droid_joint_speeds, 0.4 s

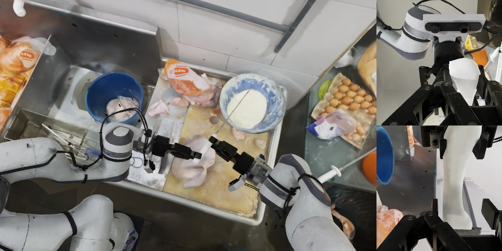R joints 35 -6 -21 -158 120 106 -68, 412 17 534, 33 94 0, 0 0 100, 60. L joints -81 -49 84 -160 -62 132 51, 346 48 532, 0 -100 -1, 1 1 -100, 35. Camera 154 30 1518, 29 8 -95, 27 -96 0

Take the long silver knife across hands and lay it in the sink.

[-0.08, -0.08, -0.07, -0.08, -0.15, -0.03, 0.01, 0.32, 0.04, 0.02, 0.02, 0.02, 0.06, -0.05, -0.03, 0.99]
